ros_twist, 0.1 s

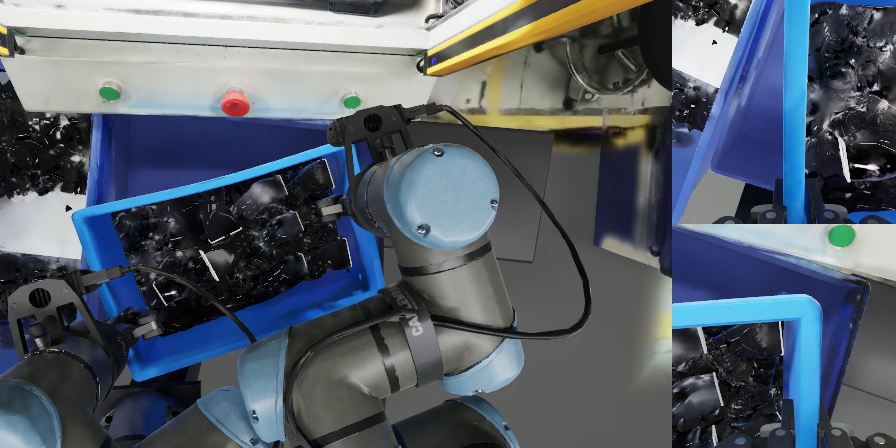R 381 -154 498, -10 -3 -99, 25 -97 0, 14. L 224 154 499, -5 -1 -100, 29 -96 0, 15. Camera 448 -12 1120, -16 -17 -97, 2 -98 17

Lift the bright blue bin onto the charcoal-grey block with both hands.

right_twist: {linear: {x: 0.001, y: -0.020, z: 0.062}, angular: {x: 0.00, y: 0.00, z: 0.00}}
right_gripper: {position: 0.000}
left_twist: {linear: {x: 0.004, y: -0.016, z: 0.060}, angular: {x: 0.00, y: 0.00, z: 0.00}}
left_gripper: {position: 0.000}
